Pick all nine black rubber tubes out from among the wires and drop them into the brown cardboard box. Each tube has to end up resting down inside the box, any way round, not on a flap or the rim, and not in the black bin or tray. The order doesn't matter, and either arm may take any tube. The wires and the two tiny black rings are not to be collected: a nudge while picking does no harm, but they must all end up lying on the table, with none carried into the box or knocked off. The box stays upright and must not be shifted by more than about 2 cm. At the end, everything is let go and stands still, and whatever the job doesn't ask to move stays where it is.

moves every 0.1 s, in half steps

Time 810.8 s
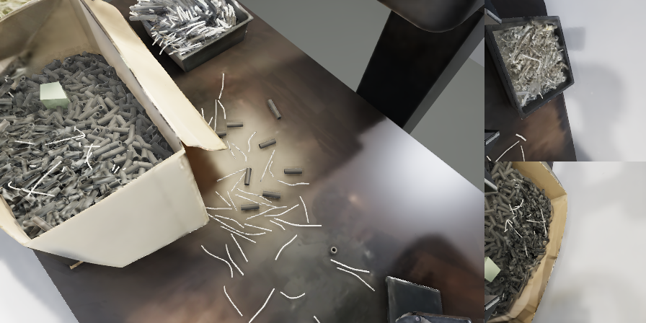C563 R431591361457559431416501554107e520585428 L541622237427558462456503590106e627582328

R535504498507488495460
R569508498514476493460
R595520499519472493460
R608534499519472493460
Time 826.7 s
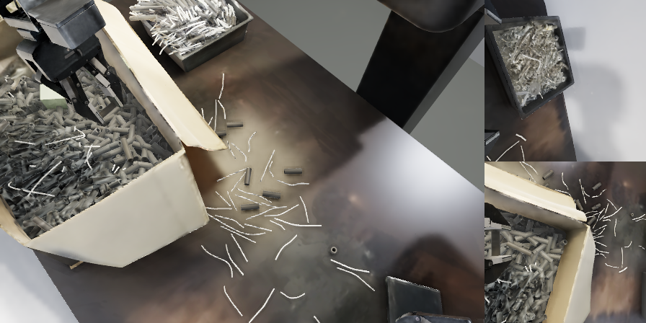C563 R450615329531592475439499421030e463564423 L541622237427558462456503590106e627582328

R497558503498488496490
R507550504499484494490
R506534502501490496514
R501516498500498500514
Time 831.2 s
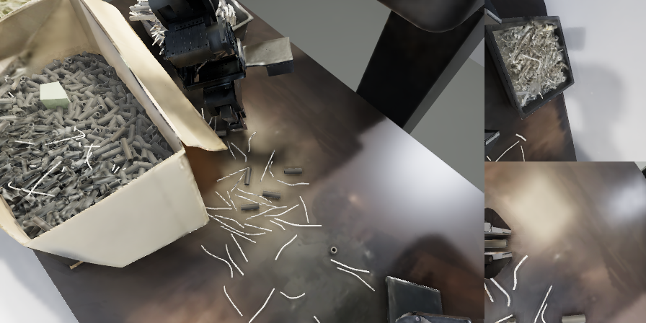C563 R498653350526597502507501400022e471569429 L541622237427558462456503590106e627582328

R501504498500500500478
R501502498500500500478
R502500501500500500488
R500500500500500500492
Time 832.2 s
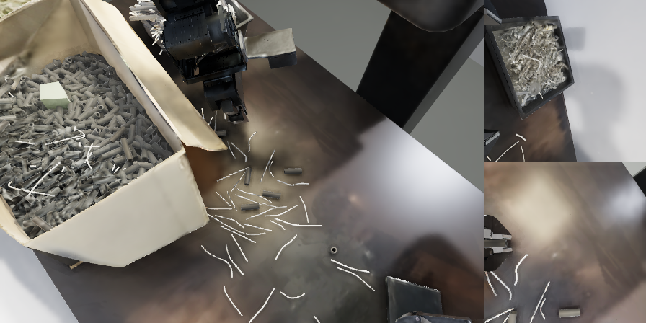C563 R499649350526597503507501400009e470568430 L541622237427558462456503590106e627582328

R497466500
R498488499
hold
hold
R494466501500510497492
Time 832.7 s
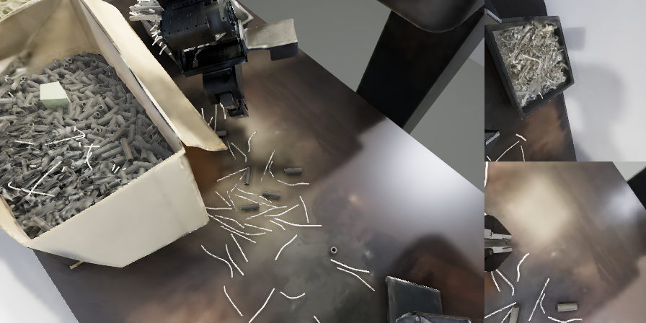C563 R499643350526596502506501400009e469566431 L541622237427558462456503590106e627582328

R490432499499520494492
R478406495498524496492
R471398494498524496492
R455398488498524496492
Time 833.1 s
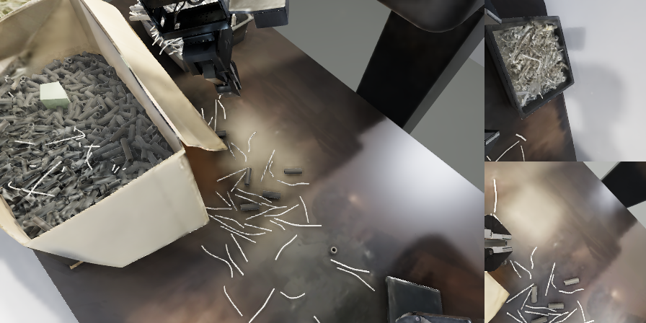C563 R495625349531595497489501401009e466561435 L541622237427558462456503590106e627582328

R442404485498524496492
R424414478497524497492
R414422475497526497492
R414444475497522500492
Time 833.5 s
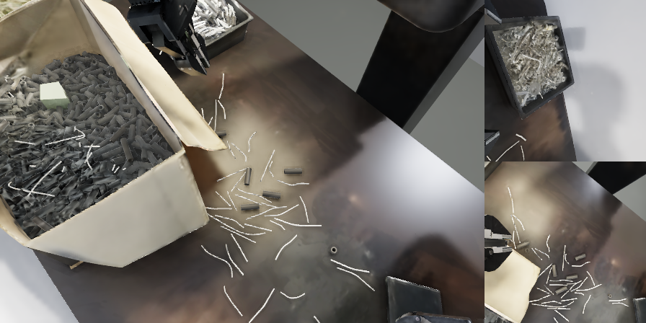C563 R481609346533594491473501404009e462556436 L541622237427558462456503590106e627582328

R419464479497518500492
R426474482498518499492
R452484489500512500492
R451494487500510500492
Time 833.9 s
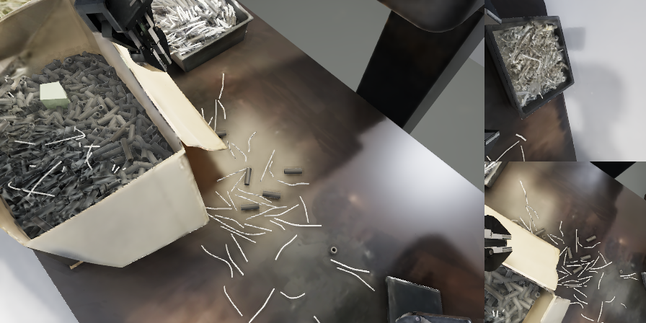C563 R470605343533594488464500407009e460554435 L541622237427558462456503590106e627582328

R440502484497514497492e488490490
R424502478497518497492e486490486
R451500490500510500492
R459516487498510499492
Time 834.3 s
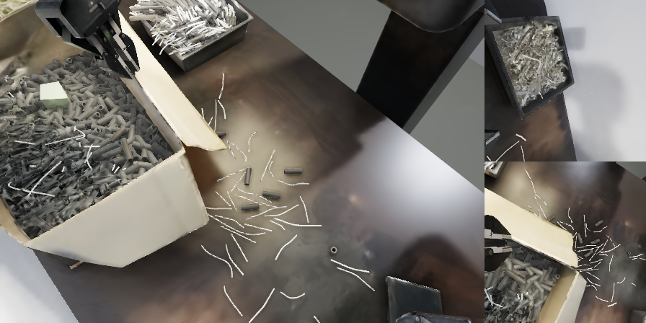C563 R458606340533593483455500411009e458553433 L541622237427558462456503590106e627582328

R453532484497512497492
R442542485498516496492
R458552488498518496492
R472564490498520496492
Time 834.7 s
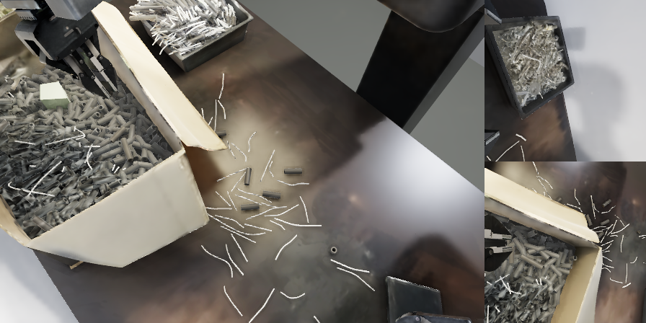C563 R448613337532592478446499416009e459555430 L541622237427558462456503590106e627582328

R488558495498516496492
R500550500498518496492
R506546502498522496492
R507534504499514494536
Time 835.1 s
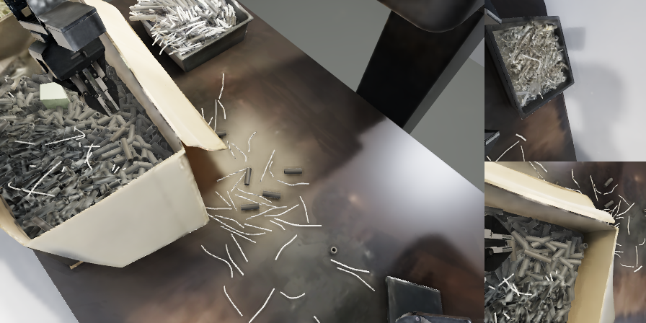C563 R447624337531591472434499425012e462559430 L541622237427558462456503590106e627582328

R507520504501504496536
R503490500500500500529
R503470500500500500510
R510438506
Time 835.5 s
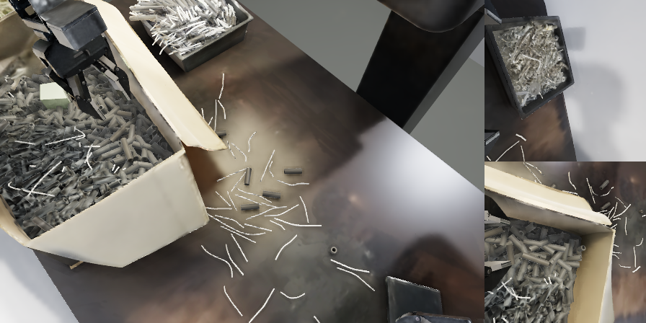C563 R448621337532591472433501426043e462559431 L541622237427558462456503590106e627582328

R515412513
R511440509
R502482504
hold
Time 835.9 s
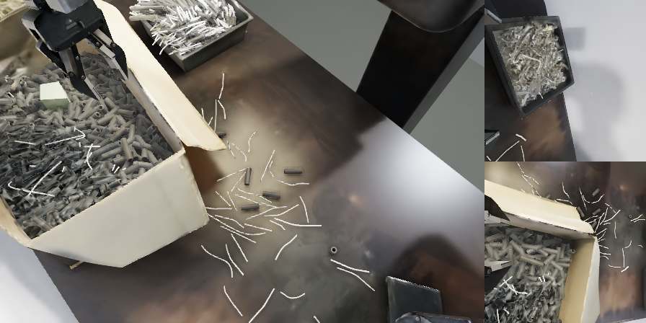C563 R450612338531591472433500425043e461556434 L541622237427558462456503590106e627582328

hold
hold
R534490497502490501478
R566478490503480503478
R593474482502474504484
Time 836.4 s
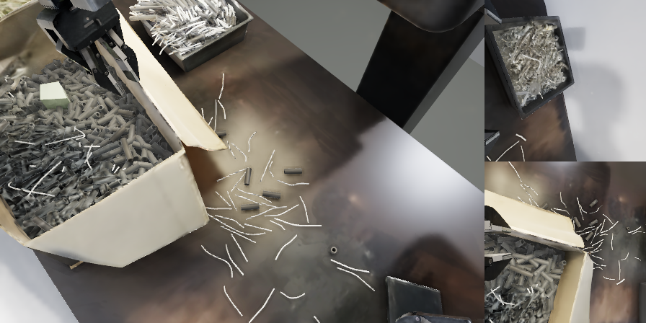C563 R456610338533591476438501421026e460556433 L541622237427558462456503590106e627582328

R606478476501476506495
R616496474502474504500
R617510472500474503500
R611530476500474503500
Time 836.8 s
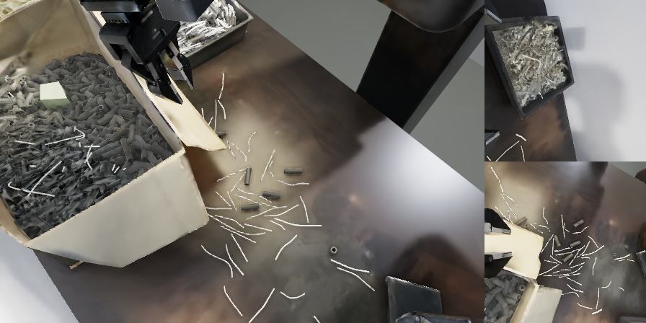C563 R479611334532593483454500411021e462561426 L541622237427558462456503590106e627582328

R606544479500474503500
R601560482503474503500
R596568481503474503500
R591574482502474504500
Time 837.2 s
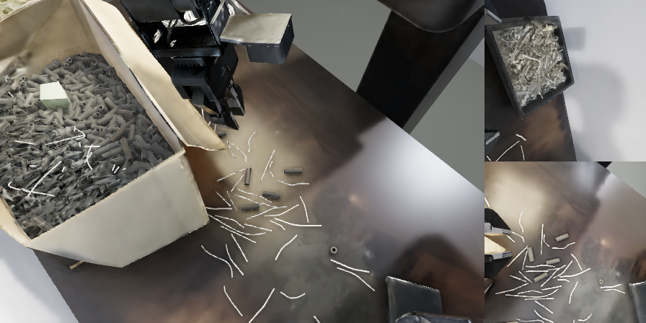C563 R496621331531594490468500405021e465568419 L541622237427558462456503590106e627582328

R588576482500476503500
R588576485500476503500
R587576484502474504500
R584572487502474504500
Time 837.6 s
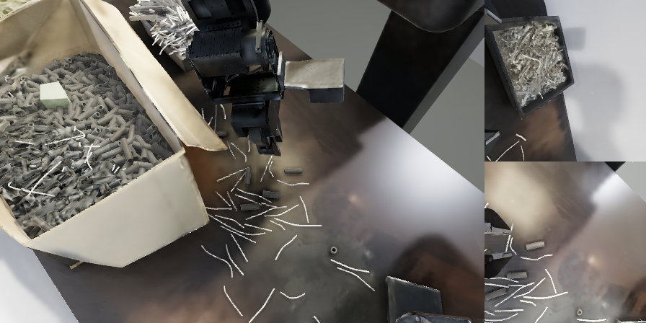C563 R515639327529596496487500401021e472575409 L541622237427558462456503590106e627582328

R575566485501476506500
R559550489501476506500
R545536490499474504500
R520516491500486503500
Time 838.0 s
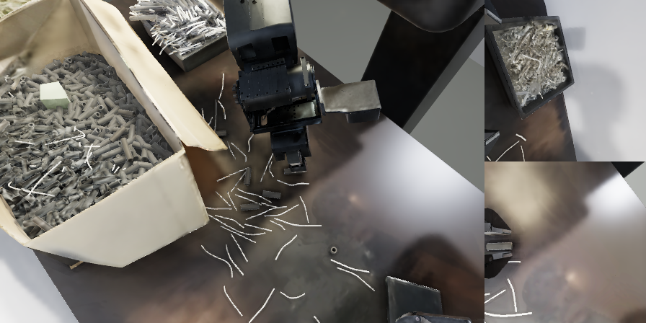C563 R526648326526596501503500400021e477579402 L541622237427558462456503590106e627582328

R505504494
R498498493
R498500496
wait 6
R500510500
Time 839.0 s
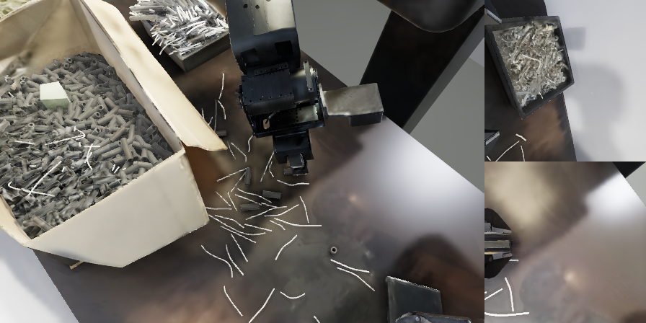C563 R526649325526597501504501400021e477579400 L541622237427558462456503590106e627582328

R500522500
R502526501
R505524504
R505516504
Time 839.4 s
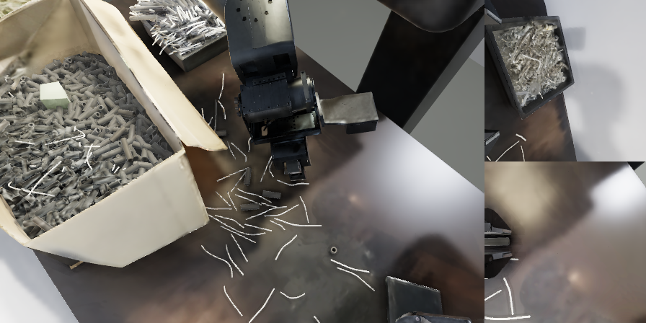C563 R525653325525597501503500400021e478579400 L541622237427558462456503590106e627582328

R505510504
R505506504500498500479
R505502504500498500479
R505502504500500500488
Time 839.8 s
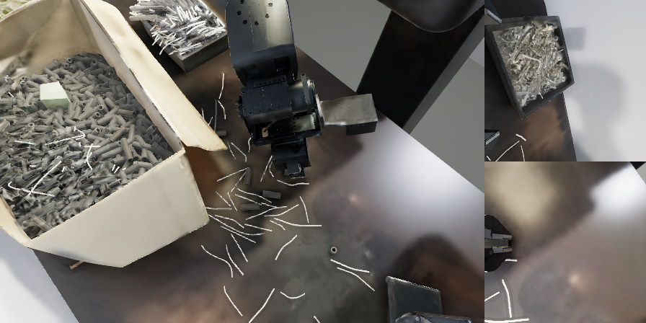C563 R525654325525597501504500400009e478580400 L541622237427558462456503590106e627582328

R503502503501500498492
R503500503501500498492
R503500503501500498492
R503486503
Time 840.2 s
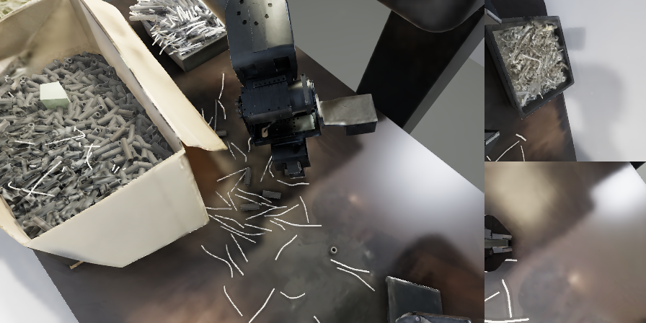C563 R526653325526597502504501400009e478580400 L541622237427558462456503590106e627582328

R503472503
R497456500
R493446496
R492464494
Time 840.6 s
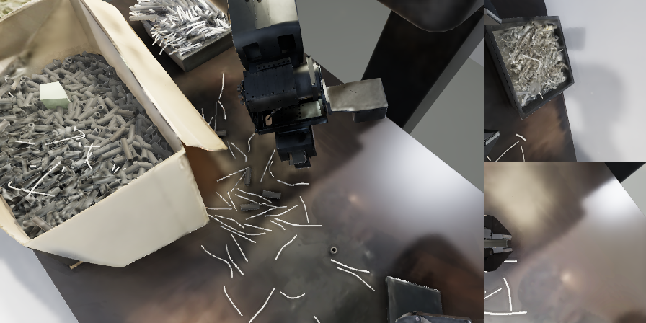C563 R527646326526596503504502400009e477579400 L541622237427558462456503590106e627582328

R494486495
R493498499
R493498499
R493498499
R493498499
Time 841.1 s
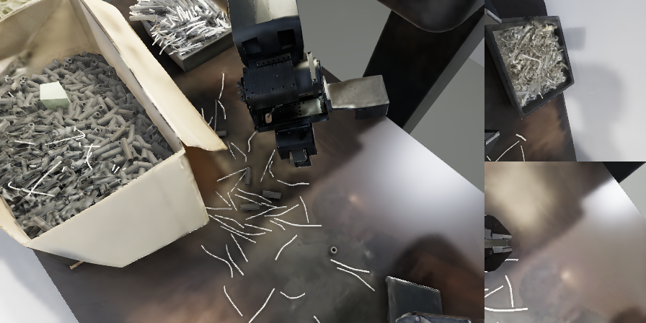C563 R527645325526596502504501400009e477579401 L541622237427558462456503590106e627582328

R494500498
R496500499
hold
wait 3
R486474498500506484492
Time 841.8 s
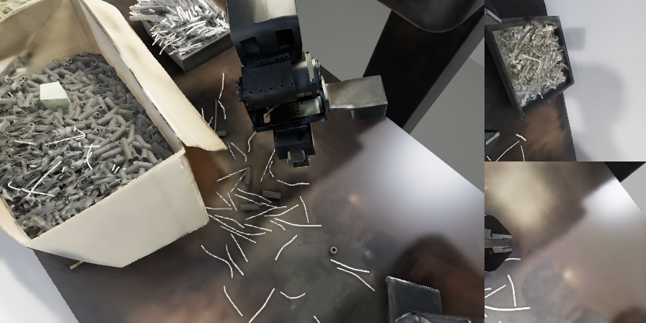C563 R526644325528596502504501400009e476578402 L541622237427558462456503590106e627582328

R470448498500512469492
R444428495497518466492
R437420497497518466492
R432418498496516468492
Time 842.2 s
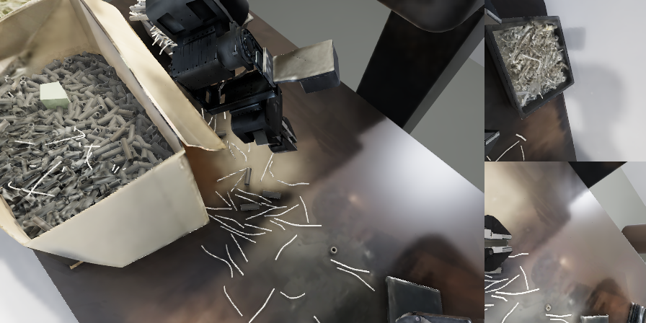C563 R518631325549587498495501400009e470574409 L541622237427558462456503590106e627582328

R429420498496516471492
R425424500496518473492
R423426498496518476492
R420432499497516479492
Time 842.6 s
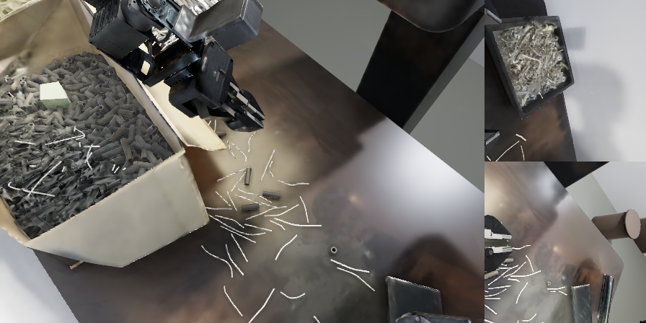C563 R503613324567573488482500402009e464568417 L541622237427558462456503590106e627582328

R416436498495516481492
R410442498494516485492
R406448500496518489492
R415464499498516493492
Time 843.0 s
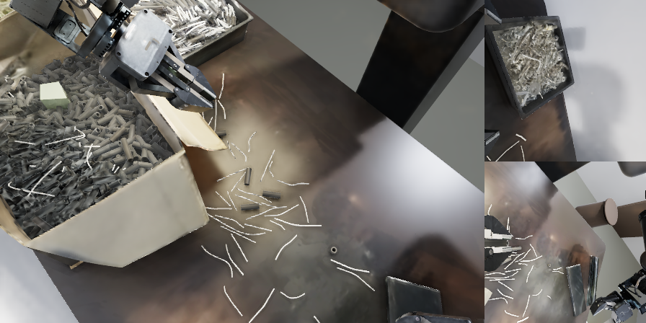C563 R488602324573566479473500404009e461563421 L541622237427558462456503590106e627582328

R420478499498512496492
R432486498498510496492
R430502496500512497492
R429516498500512500492
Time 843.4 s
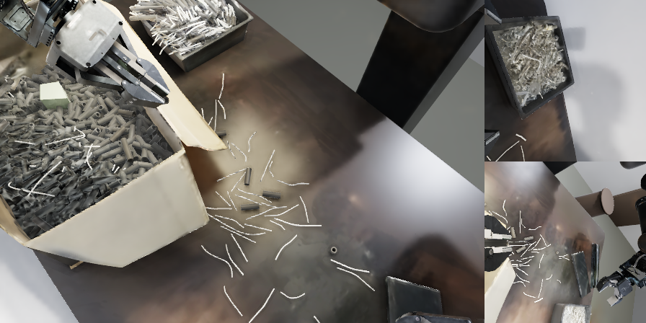C563 R471600324572564472464500407009e460561421 L541622237427558462456503590106e627582328

R437522497500510500492
R450538497502510501492
R459554497502510501492
R466556497502510501492
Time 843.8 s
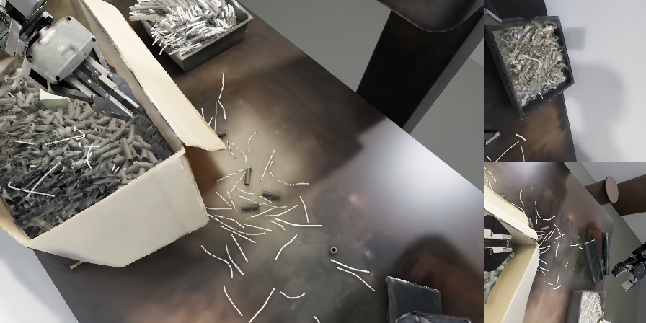C563 R460608323568565467457500410009e460562419 L541622237427558462456503590106e627582328

R477564499503512503492
R484572500503512505492
R496554502503508503492
R502540501505510504492
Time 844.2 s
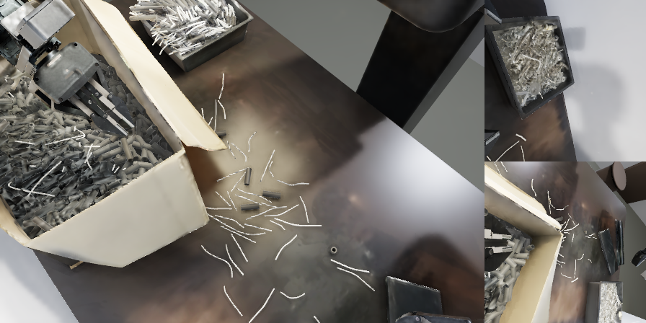C563 R456618323564568464451500413009e461564418 L541622237427558462456503590106e627582328

R501540498506512508492
R506532502505508504536
R506516502501502498536
R505492504501500498529
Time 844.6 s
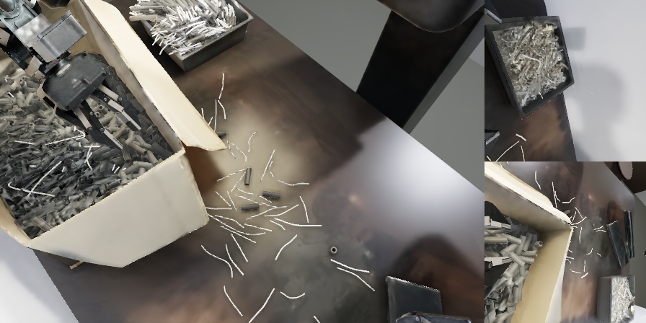C563 R456623323559571462446500416038e462565420 L541622237427558462456503590106e627582328

R506472502500500500510
R512438507
R521416515
R514444512
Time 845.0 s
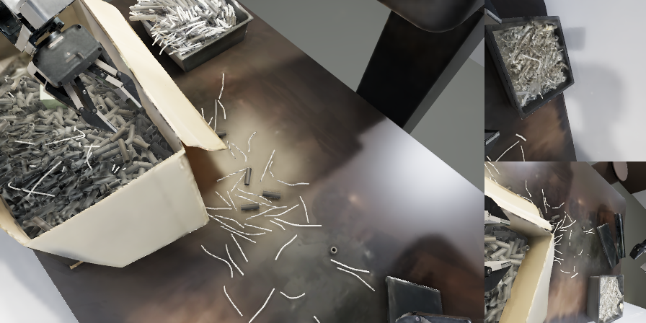C563 R458611324559571461445500416043e461562424 L541622237427558462456503590106e627582328

R508484506
R505504504
R503502503
R503502503
R503502503
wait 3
R517492496495510493500
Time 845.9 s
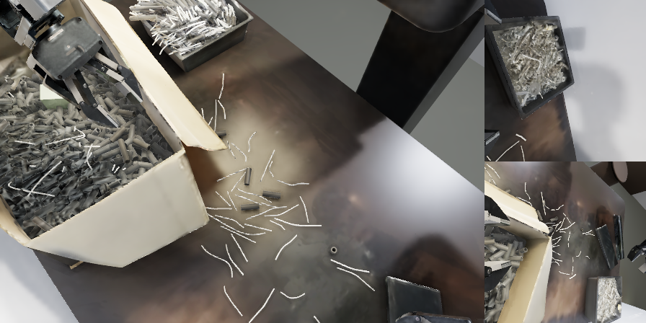C563 R459610324559570460444500417043e461561426 L541622237427558462456503590106e627582328

R532484490492520488500
R551482488490522487500
R564480489490522487500
R573484488490522487500
